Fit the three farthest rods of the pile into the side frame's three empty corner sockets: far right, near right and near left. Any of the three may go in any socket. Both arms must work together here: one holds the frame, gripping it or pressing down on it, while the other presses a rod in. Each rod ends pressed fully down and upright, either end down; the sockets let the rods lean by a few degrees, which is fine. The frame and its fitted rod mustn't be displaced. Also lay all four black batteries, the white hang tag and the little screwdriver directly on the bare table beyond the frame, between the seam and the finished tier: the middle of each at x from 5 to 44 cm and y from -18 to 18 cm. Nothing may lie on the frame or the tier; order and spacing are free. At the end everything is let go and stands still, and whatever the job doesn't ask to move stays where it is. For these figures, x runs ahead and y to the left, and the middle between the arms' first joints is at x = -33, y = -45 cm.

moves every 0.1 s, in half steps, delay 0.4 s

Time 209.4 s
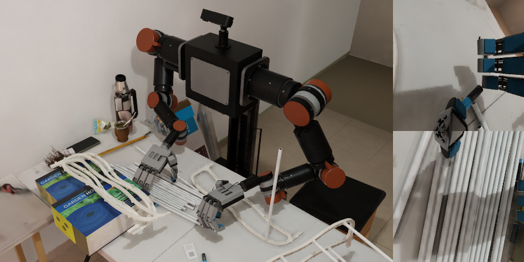C535 R459839632511598519588482544140e444788738 L520833557512596475462481410036e630794605

R491458532 L509504393505452493500
R491460532 L509504393502452493500
R495480518e479498500 L507508405503460495500
Re482492489 L506512414502464493500
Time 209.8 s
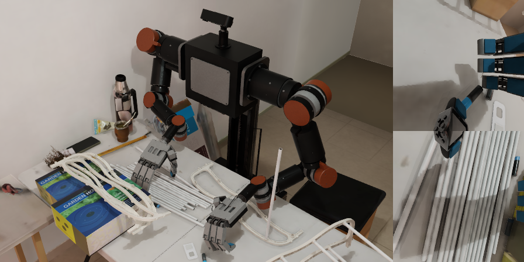C535 R457831638510598519588483544140e439789740 L524834532526595483492484402036e614797608

L503524452500480497500
L496534487
L503528497
L501514499
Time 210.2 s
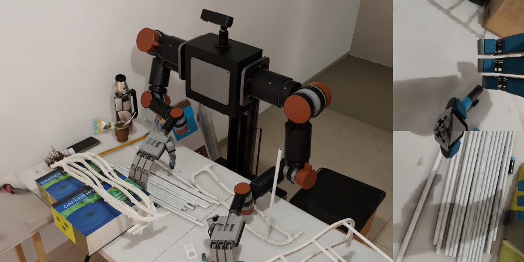C535 R456827642510598518588482544140e436790742 L527837513534594493520485403036e598796606

Re489494491 L500508500
Re491494490 L501504501
hold
hold
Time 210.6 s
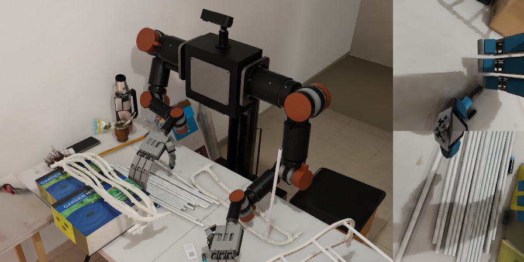C535 R456827642510598518588482544140e435790742 L526842512534594493521485403036e593794603

hold
hold
hold
hold
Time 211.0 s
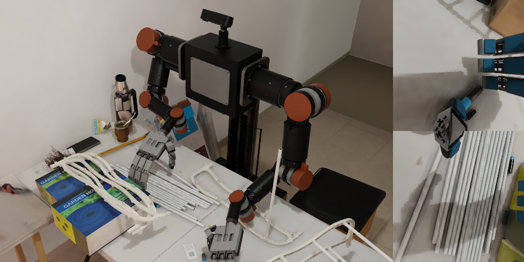C535 R456827642510598518588483544140e435789741 L526842512534594493521485403036e593794602

hold
hold
hold
hold
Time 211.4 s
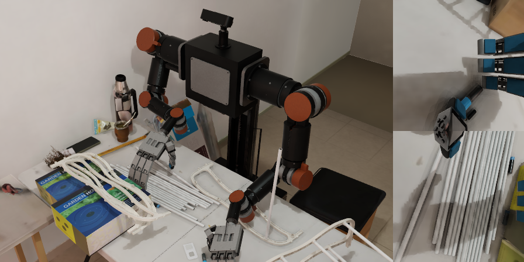C535 R456827642510598518588482544140e436790742 L526842512534594493521485403036e593794602

hold
R501496499e505502503
R500486497496502496500e520510517
R494478500492506491500e538520536
R480480510492510491500e552524550
R459492523495514494500e563524562
R441510539499518499500e568520568
R433528557504520502500e568514568
R434540567510518502500e563506562
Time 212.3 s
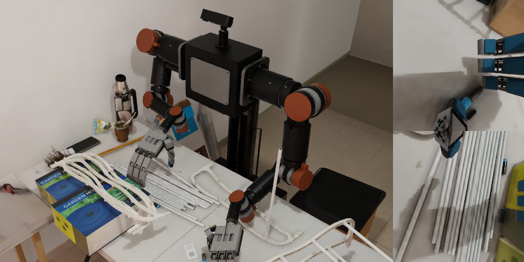C535 R452822642515598512589481541140e444793750 L526842512534594493521485403036e593794602

R448540562511514503500e550502547
R472528541507508502500e530500527
R491512516e512500511
R498502504
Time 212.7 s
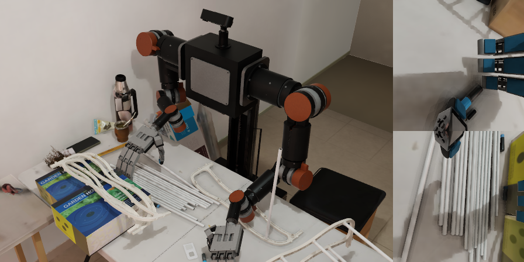C535 R438827653514598513594482529141e455796760 L526842512534594493521485403036e593794602

hold
hold
hold
hold
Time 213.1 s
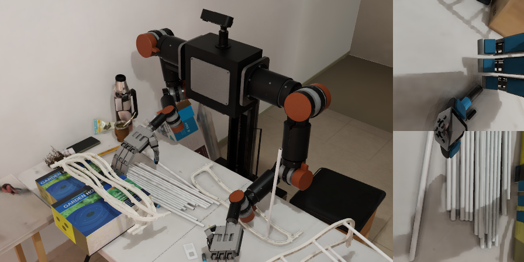C535 R435830658514598516595482525141e460796765 L526842512534594493521485403036e593794602

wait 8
R491512487 L500504500500498500521
R482522473 L500504500500498500521
R478526472 L501502501501500499506
R478530472e441502470
R484528482e440502478
R491524492
R508516488 L500490500
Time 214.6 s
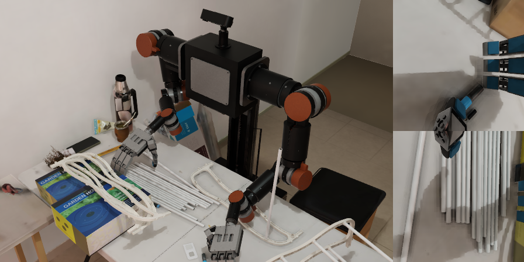C535 R432836653515598516595481525141e455796762 L526842512534594493522485403050e593794602

R520506480 L500478500
R525500477e486492469 L497464503
R527498479e480492469 L495454507
R524498476 L493450507
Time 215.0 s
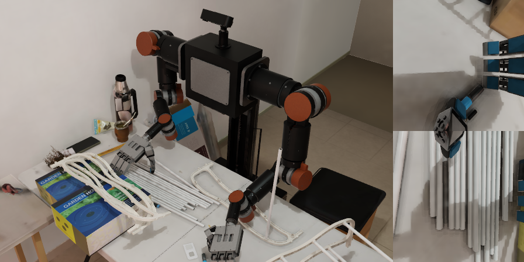C535 R431840650514598516595482525141e449796758 L526842512535594493522485404050e592794603

R527498476 L493448507
R528498478501498501500 L494454505
R528498475e490488468 L494460505
R528498475500496500500e486488467 L496478504
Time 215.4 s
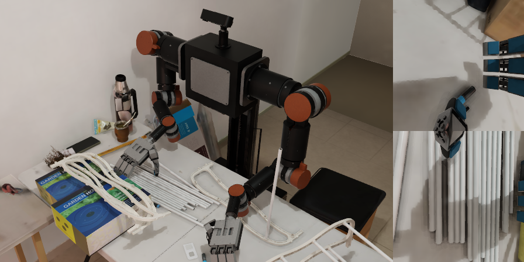C535 R437840645514598516595482525141e448794752 L525832513535593493522485404050e590795606

R527498476 L497496500
R530498476500496500500
R531498475
R530498476500496500500e482482462
